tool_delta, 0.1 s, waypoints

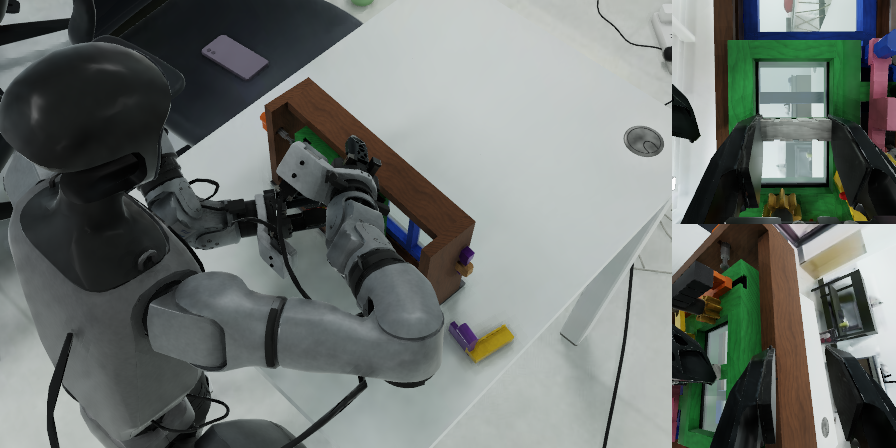R 15 845 662, -3 37 93, 48 -81 34, 32. L -4 938 645, 98 0 19, 0 100 1, 42. Camera 1054, 0 84 55, 100 0 0

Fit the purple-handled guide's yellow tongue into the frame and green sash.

R499500500501500500501 L500500501501501500458
